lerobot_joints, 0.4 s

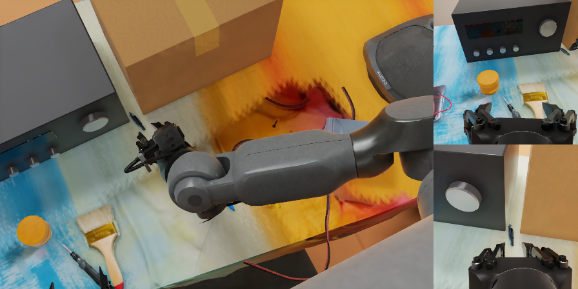R joints -25 61 -52 93 83 -12 59, 505 -10 44, 65 12 -75, 18 -98 0, 31. L joints 112 -74 -32 -123 -7 19 0, 283 225 99, 79 -10 -61, -14 -99 -2, 89. Camera 125 16 1120, 26 -13 -96, -45 -90 0
{"right_j1.pos": -24.8, "right_j2.pos": 61.4, "right_j3.pos": -51.5, "right_j4.pos": 93.5, "right_j5.pos": 82.9, "right_j6.pos": -12.0, "right_j7.pos": 58.6, "right_grip.pos": 35, "left_j1.pos": 112.2, "left_j2.pos": -74.4, "left_j3.pos": -32.0, "left_j4.pos": -123.0, "left_j5.pos": -7.3, "left_j6.pos": 19.1, "left_j7.pos": -0.1, "left_grip.pos": 100}

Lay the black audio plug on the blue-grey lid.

{"right_j1.pos": -23.8, "right_j2.pos": 62.8, "right_j3.pos": -51.0, "right_j4.pos": 91.5, "right_j5.pos": 84.0, "right_j6.pos": -13.1, "right_j7.pos": 58.1, "right_grip.pos": 36, "left_j1.pos": 112.2, "left_j2.pos": -74.4, "left_j3.pos": -32.0, "left_j4.pos": -123.0, "left_j5.pos": -7.3, "left_j6.pos": 19.1, "left_j7.pos": -0.1, "left_grip.pos": 100}
